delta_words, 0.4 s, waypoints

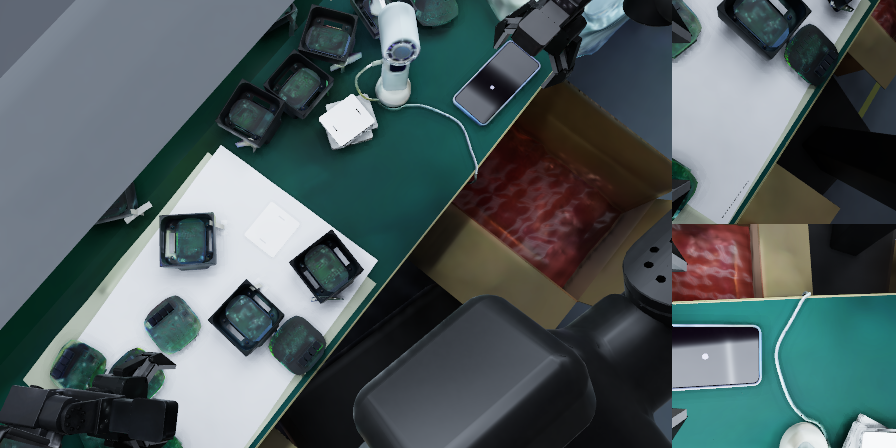R 306 939 444, -22 94 -25, -72 1 69, 94. L -244 911 -88, 42 91 -3, -7 0 -100, 94. Camera 1052, 0 98 19, 100 0 0

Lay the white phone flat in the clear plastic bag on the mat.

R up 16 near 2 tipleft 1 open 1 L left 1 cw 1 open 1
